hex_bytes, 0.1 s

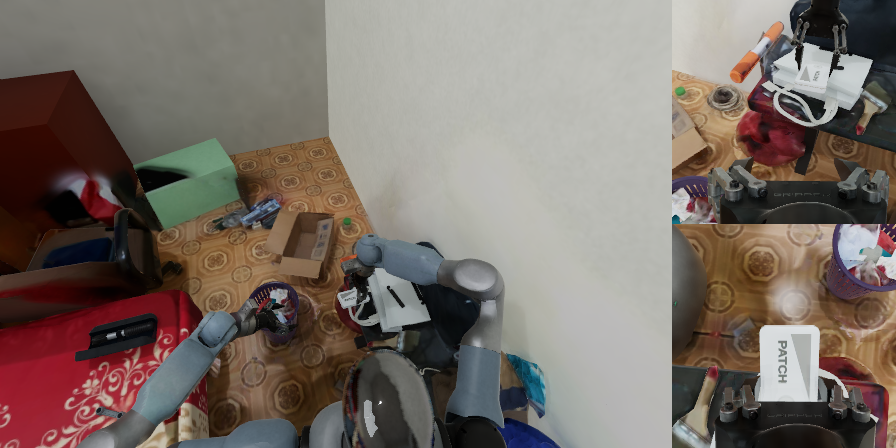R 61 1137 595, -15 99 -6, -38 0 92, 63. L -170 1062 483, 57 69 44, 61 1 -79, 88. Camera 1722, -1 76 65, 100 1 0

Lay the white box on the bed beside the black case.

8DA7CB8127E282787D9158B582690173D7C98C8233
